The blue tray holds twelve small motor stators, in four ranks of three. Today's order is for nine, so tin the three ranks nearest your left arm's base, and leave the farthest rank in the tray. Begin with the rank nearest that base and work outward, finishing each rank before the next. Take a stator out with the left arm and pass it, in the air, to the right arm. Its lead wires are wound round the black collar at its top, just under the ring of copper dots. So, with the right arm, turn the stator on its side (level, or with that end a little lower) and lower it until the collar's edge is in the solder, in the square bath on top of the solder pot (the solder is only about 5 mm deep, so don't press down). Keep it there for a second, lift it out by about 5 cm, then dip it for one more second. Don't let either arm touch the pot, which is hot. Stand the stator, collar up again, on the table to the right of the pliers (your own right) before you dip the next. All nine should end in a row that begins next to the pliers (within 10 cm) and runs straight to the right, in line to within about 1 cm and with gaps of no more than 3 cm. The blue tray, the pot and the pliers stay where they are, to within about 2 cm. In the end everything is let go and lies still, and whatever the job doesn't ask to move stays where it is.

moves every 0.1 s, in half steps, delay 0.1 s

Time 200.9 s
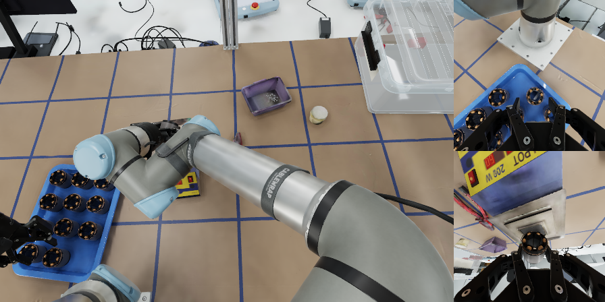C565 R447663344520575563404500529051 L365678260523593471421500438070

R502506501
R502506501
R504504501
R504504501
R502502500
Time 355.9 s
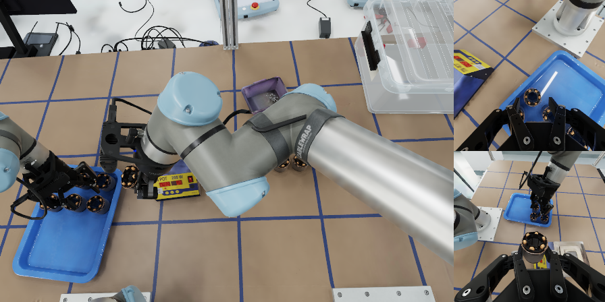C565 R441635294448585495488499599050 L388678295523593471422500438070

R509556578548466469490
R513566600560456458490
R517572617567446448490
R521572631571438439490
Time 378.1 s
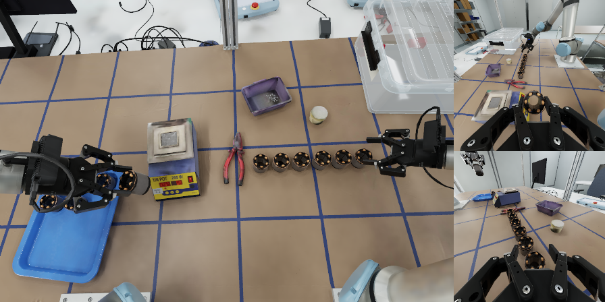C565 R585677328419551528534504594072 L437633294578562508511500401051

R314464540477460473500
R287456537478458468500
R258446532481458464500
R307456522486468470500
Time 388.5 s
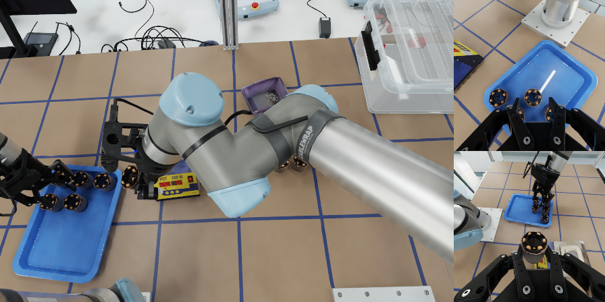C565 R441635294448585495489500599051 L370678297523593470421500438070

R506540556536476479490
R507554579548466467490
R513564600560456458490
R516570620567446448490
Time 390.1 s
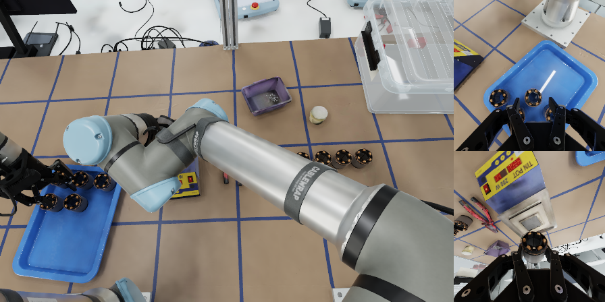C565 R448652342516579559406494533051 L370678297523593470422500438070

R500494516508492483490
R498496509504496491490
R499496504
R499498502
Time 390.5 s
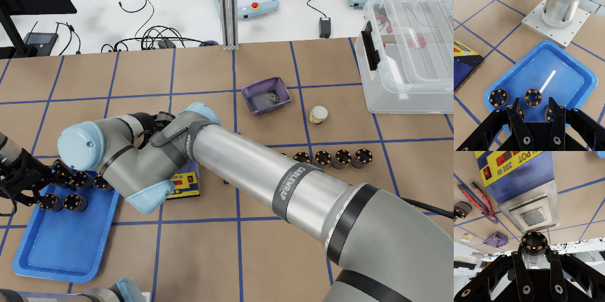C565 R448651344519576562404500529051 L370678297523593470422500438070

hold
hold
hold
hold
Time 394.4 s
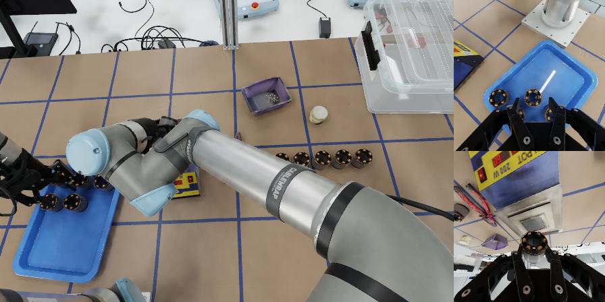C565 R448657344520576562404501529051 L370678297523593470422500438070

R498462500
R498470500
R498486500
R498500500
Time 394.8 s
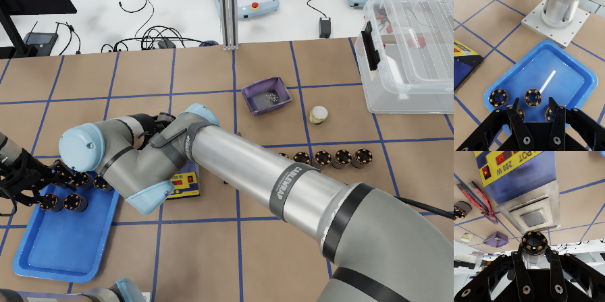C565 R448653344520576562404501529051 L370678297523593470422500438070

R500514500
R500528500
R500540500
R500548500
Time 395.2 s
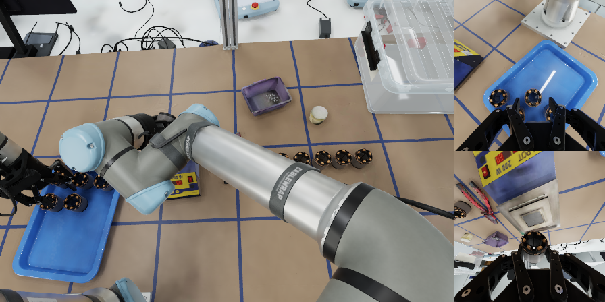C565 R448653344520576563404500529051 L370678297523593470422500438070

R500550500
R500546500
R500542500
R500536500
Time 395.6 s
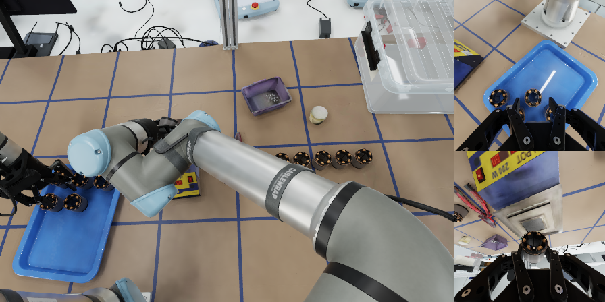C565 R448659344520576563404500529051 L370678297523593470422500438070

R500528500
R500524500
R500518500
R500512500
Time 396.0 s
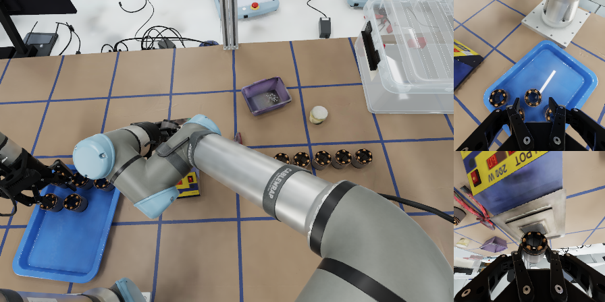C565 R448662344520576563404500529051 L370678297523593470422500438070

R500508500
R500506500
hold
hold
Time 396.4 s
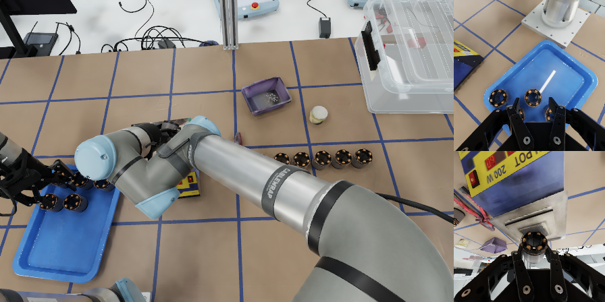C565 R448663344520576563404500529051 L370678297523593470422500438070

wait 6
R500494500
R500488500
R500478500
R500468500
R498462500487500505490
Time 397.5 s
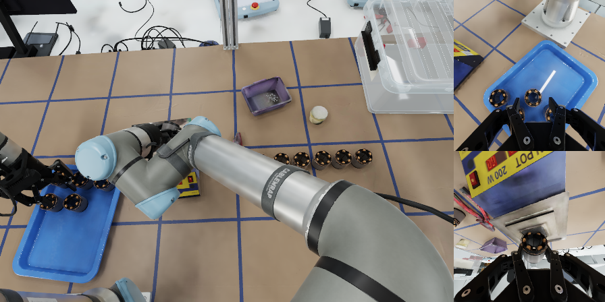C565 R448663344520576562404501529051 L370678297523593470422500438070

R498462499472500511490
R498462499458500515490
R497462497449500517490
R499462496443500518490
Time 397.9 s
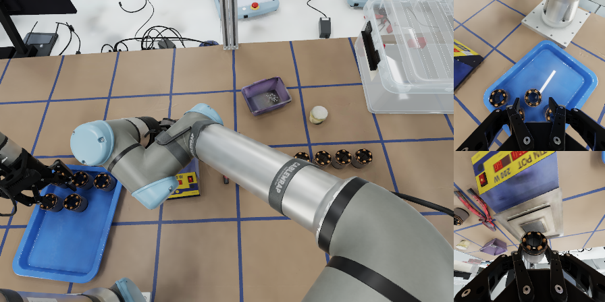C565 R448659344517583552404501529051 L370678297523593470422500438070

R499462494441500519490
R499462494441500519490
R499462494441500519490
R499462494441500519490
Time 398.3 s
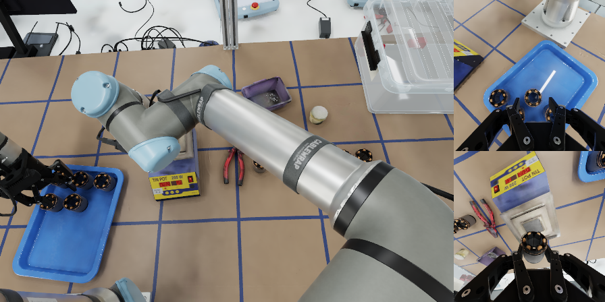C565 R448656343511594533404501529051 L370678297523593470422500438070

R499466494439500519490
R499466494439500519490
R499466494439502519490
R499472494454502516490
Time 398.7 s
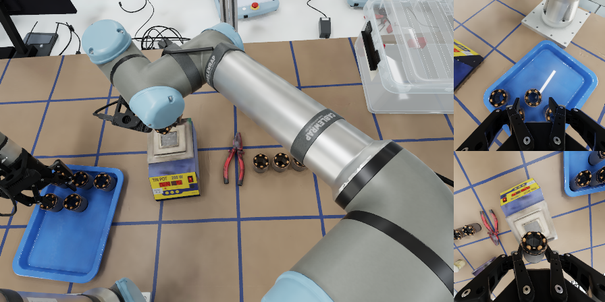C565 R447652343503600509404501529051 L370678297523593470422500438070

R499480496468502510490
R500488498481500507490
R500494498490500502490
hold
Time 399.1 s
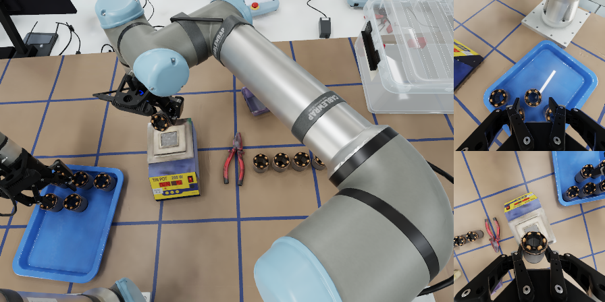C565 R447649342498600493404500529051 L370678297523593470422500438070

hold
hold
hold
R507502504500502502490
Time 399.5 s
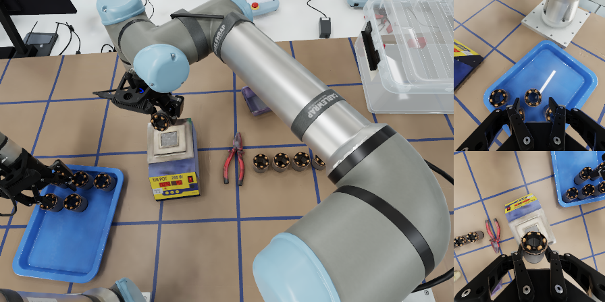C565 R447649342498600491404501529051 L370678297523593470422500438070

R531506517497506503490
R568514532493514506490
R614522550488524511490
R662530562483536515490
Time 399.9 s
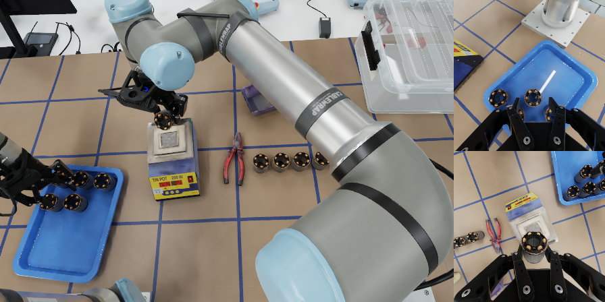C565 R452651344496599489405500532051 L370678297523593470422500438070

R707538568478546520490
R747544564474556527490
R701536546479546522490
R721538533480552526490
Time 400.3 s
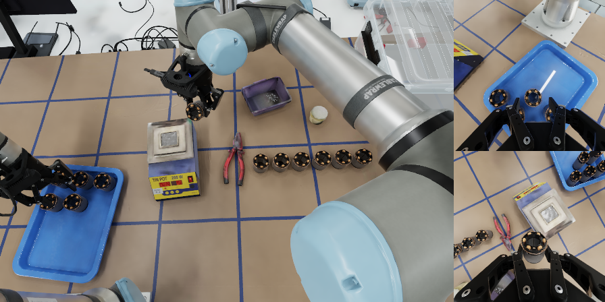C565 R477656353485597481414496550051 L370678297523593470422500438070

R740540518479558530490
R769544503478568536490
R717536495483556531490
R725536476484562535490
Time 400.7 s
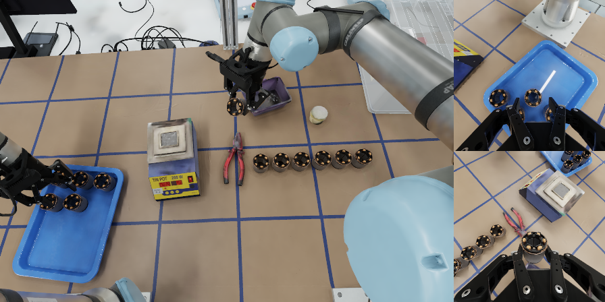C565 R506661355468592478429492570051 L370678297523593470422500438070

R725536458485566537490
R734536439486574543490
R734536423489580546490
R720532408491582548490
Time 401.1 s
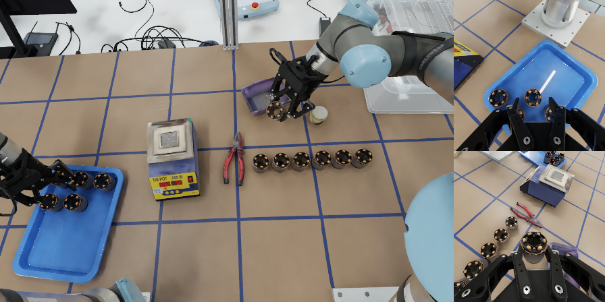C565 R533665351448584484453488587051 L370678297523593470422500438070

R694528402495580545490
R665524401498576542490
R633520407501568537490
R605516416504560532490
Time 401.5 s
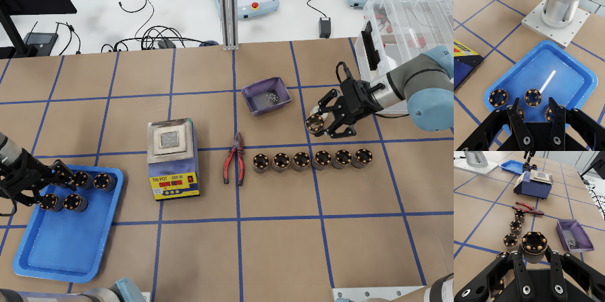C565 R556668339431573502487484598051 L370678297523593470422500438070

R578512431504548526490
R553508448505536519490
R531504466503522512490
R517502479501512506490
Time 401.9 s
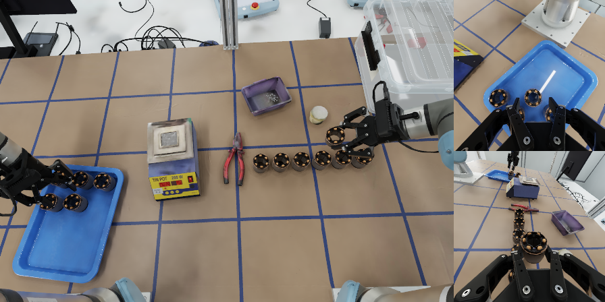C565 R565670332426565517507483598051 L370678297523593470422500438070

R507502488500506502490
R502500493
R501500496
hold
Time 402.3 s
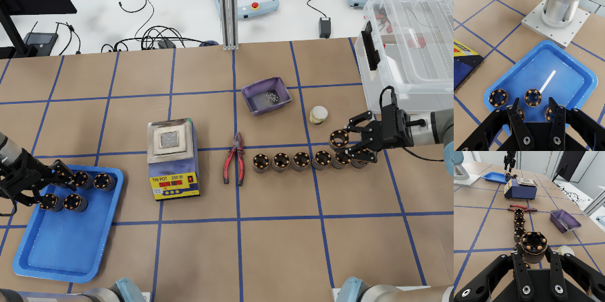C565 R566670331426564519510482598051 L370678297523593470422500438070

hold
hold
R516504500499506504490
R564514500495518512490
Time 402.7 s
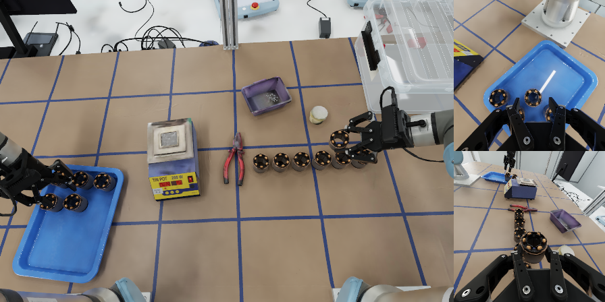C565 R567670330426564519510482598051 L370678297523593470422500438070

R626526499489536523490
R686536493484554535490
R725542483482566544490
R729540476485568545490
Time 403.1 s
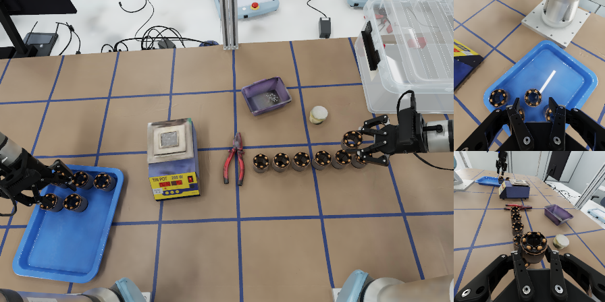C565 R582673330424558529527489596051 L370678297523593470422500438070

R694532474489558538490
R635520479492540527490
R581512486496524517490
R541506492498512509490
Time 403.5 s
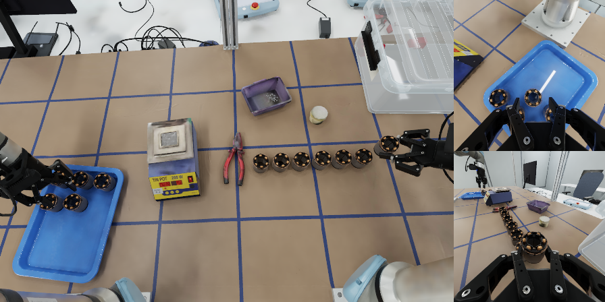C565 R604676327424548543549499587051 L370678297523593470422500438070

R520504497499506504490
R510502500
R504502501
hold
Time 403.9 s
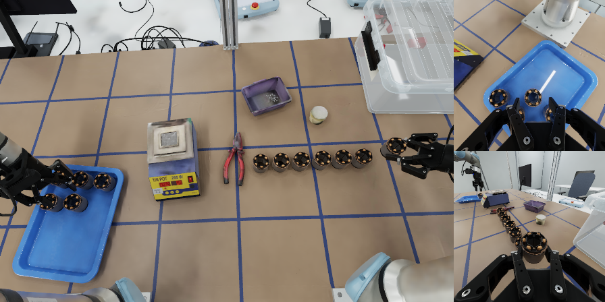C565 R606677327424547545551500586051 L370678297523593470422500438070

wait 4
R500504500
R500512500
R500522500 L500508498
R500530500 L501516498
R498536499 L503524497
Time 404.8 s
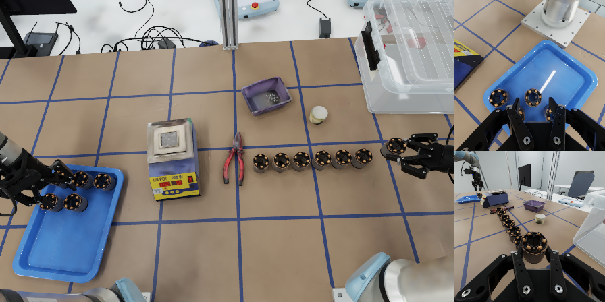C565 R607678327424547545551500586051 L370678297523593471422500438070

R498542499 L503528495
R498544499 L505530495
R498544499 L505532495
R498544499 L505532495
